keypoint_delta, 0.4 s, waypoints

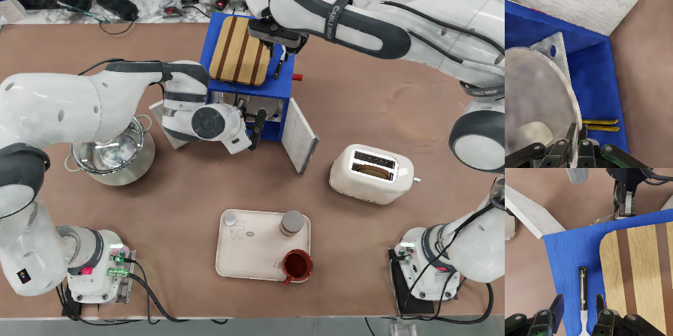R 72 671 586, 0 100 0, -95 0 32, 36. L -37 865 492, 18 84 51, -28 54 -79, 4. Camera 1036, 0 94 35, 100 0 0

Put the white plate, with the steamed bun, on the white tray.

R500500500496500501504500498 L464475351502497504499502497
